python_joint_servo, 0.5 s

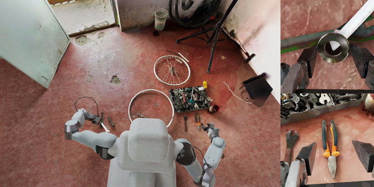R joints -96 58 66 77 18 -17 -40, 292 -618 153, 68 0 -73, 0 -100 0, 58. L joints 31 -29 55 -46 -8 -33 40, 274 502 20, -2 -35 -94, -100 6 0, 49. Camera -21 31 1557, 40 2 -92, 6 -100 0
right.servo_j([-1.671, 1.005, 1.153, 1.340, 0.315, -0.288, -0.698])
right.gripper.move(0.058)
left.servo_j([0.538, -0.505, 0.964, -0.804, -0.133, -0.574, 0.690])
left.gripper.move(0.049)

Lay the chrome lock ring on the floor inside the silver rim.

left.servo_j([0.538, -0.505, 0.963, -0.802, -0.131, -0.573, 0.690])
left.gripper.move(0.006)
